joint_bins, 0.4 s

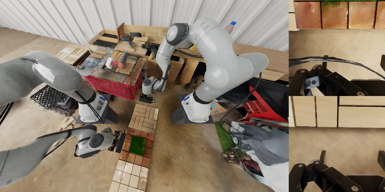R joints 23 78 24 -112 -108 157 154, 157 -20 104, -3 1 -100, 25 97 1, 88. L joints -33 -72 -151 -134 -129 147 -144, -263 242 161, -1 -4 -100, -97 23 0, 88. Camera -261 1 987, 48 0 -88, 0 -100 0

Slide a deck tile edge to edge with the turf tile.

118 104 136 104 139 125 120 255 128 128 128 128 128 128 128 255
